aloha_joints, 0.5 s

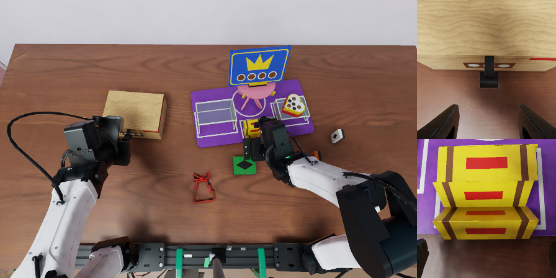R joints 22 97 36 6 6 12, 343 -139 28, 57 10 -82, 13 -99 -3, 93. L joints 10 70 35 -18 10 12, 309 285 114, 60 -4 -80, -8 -100 0, 45. Camera 67 36 793, 35 -1 -94, 0 -100 1
[0.181, 1.228, 0.618, -0.322, 0.167, 0.214, 0.48, 0.378, 1.701, 0.626, 0.106, 0.106, 0.210, 0.98]

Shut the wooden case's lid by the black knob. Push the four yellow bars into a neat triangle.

[0.181, 1.228, 0.618, -0.322, 0.167, 0.214, 0.48, 0.388, 1.702, 0.593, 0.187, 0.130, 0.205, 0.99]
